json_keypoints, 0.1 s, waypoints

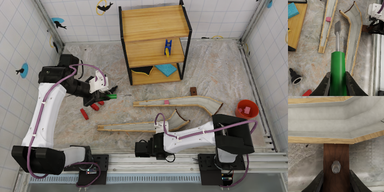R 92 -46 41, 47 -8 -88, -2 -100 9, 30. L 208 179 266, 13 -66 -74, -98 -19 -1, 18. Camera -179 5 951, 49 3 -87, 0 -100 -4
{"right": {"points": [35.8, -35.7, 146.7, 92.8, -20.9, 39.2, 91.9, -70.7, 43.5]}, "left": {"points": [192.8, 258.5, 354.4, 189.7, 175.9, 265.4, 226.9, 182.9, 265.6]}}

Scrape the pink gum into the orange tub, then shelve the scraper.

{"right": {"points": [39.3, -32.6, 131.4, 101.5, -25.8, 27.4, 100.7, -61.7, 30.8]}, "left": {"points": [193.2, 259.2, 353.9, 196.2, 177.4, 265.3, 220.1, 181.8, 265.4]}}
